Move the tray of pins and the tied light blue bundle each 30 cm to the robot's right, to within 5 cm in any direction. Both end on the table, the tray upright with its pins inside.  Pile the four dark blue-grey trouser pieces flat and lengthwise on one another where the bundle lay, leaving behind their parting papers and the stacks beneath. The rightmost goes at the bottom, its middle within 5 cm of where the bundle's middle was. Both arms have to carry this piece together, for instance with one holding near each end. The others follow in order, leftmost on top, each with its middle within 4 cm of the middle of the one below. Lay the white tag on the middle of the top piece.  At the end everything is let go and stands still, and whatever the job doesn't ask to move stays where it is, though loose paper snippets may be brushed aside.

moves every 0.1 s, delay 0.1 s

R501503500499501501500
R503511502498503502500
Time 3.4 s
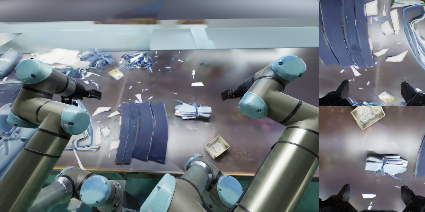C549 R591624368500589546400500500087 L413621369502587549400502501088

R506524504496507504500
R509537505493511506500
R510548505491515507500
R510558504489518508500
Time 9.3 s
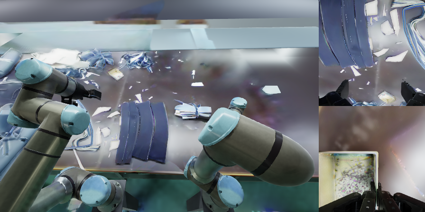C549 R618712361507599489449513585003 L413621369502587549400502501088

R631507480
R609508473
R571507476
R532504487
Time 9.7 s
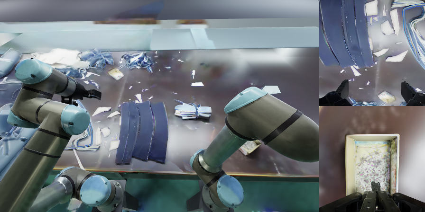C549 R662714356507599489449513585001 L413621369502587549400502501088

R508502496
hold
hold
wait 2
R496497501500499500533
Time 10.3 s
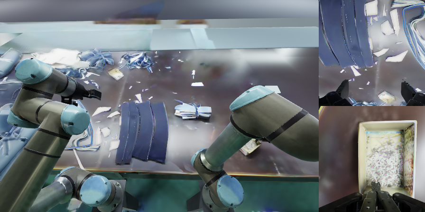C549 R667715354507599489449513585001 L413621369502587549400502501088

R491493503500499500533
R486491505500499500531
R486491505499500500518
R486491504
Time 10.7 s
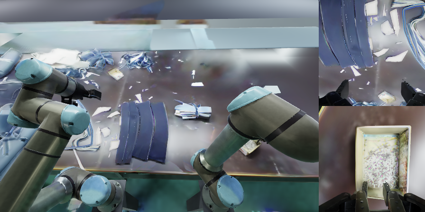C549 R664713355507599489448513584031 L413621369502587549400502501088

R486491504
R489493503
R489497503500500501537
R490499503500500501537
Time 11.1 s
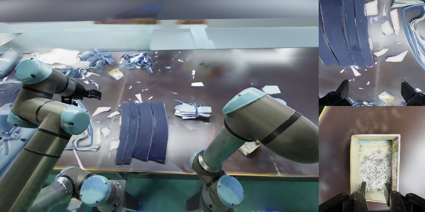C549 R659710356507599488448514584034 L413621369502587549400502501088

R489500504500500501535
R489500504500500500521
R490500503500500500508
R491499503
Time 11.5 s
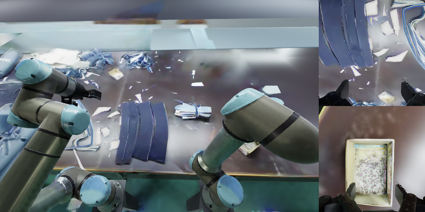C549 R656710358506599488448513584070 L413621369502587549400502501088

R493499502
R493500502
R493500501
R494500501
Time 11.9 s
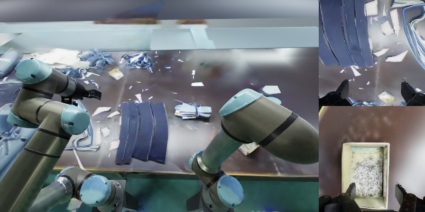C549 R653710358506599488448513584070 L413621369502587549400502501088

R494500501
R495500501
R495500502
R496499501
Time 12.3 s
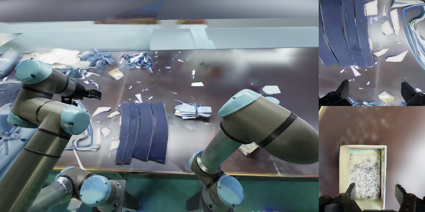C549 R652710359507599488448513584070 L413621369502587549400502501088

R496500501
R496500500
R496500501
R496500501
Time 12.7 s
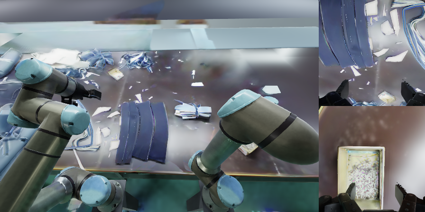C549 R651710359506599488448513584070 L413621369502587549400502501088

R497500501
R497500501
R497500500
R496500501
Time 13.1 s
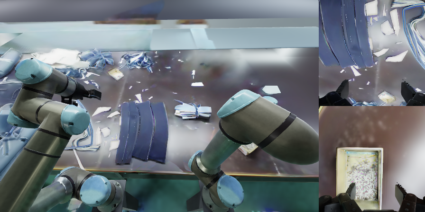C549 R650710360506599488448513584070 L413621369502587549400502501088

R496500501
R496500501
R497500500
R498499500
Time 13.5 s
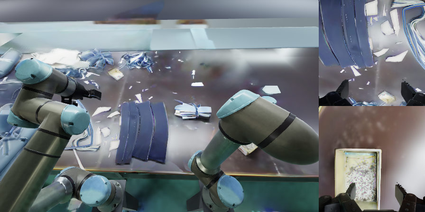C549 R649710360507599488448513584070 L413621369502587549400502501088

hold
hold
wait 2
R499506500500500500461
R499512500500500500461
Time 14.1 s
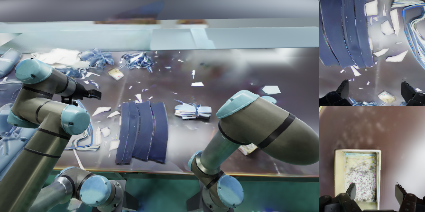C549 R648710360506599488448513584069 L413621369502587549400502501088

R499518500500501500462
R499518500500501500479
R498518499
R498517499
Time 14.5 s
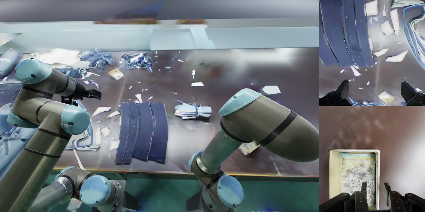C549 R648715360507599489449513585031 L413621369502587549400502501088

R498516499
R499514500
R499512500
R499508500500501500470
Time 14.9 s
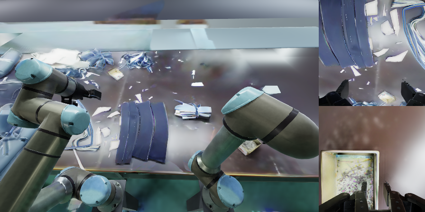C549 R648720360507599489449513585031 L413621369502587549400502501088

R499504500500501500470
R500501500500500500471
R500501500500500500488
hold
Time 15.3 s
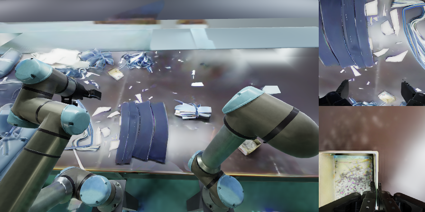C549 R648721360507599489449513585003 L413621369502587549400502501088

hold
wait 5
R500495499
R500489500
R500483500
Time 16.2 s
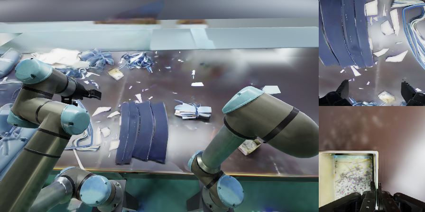C549 R647721360507599488449513585003 L413621369502587549400502501088

R501482500
R500482500
R501483500
R501488500
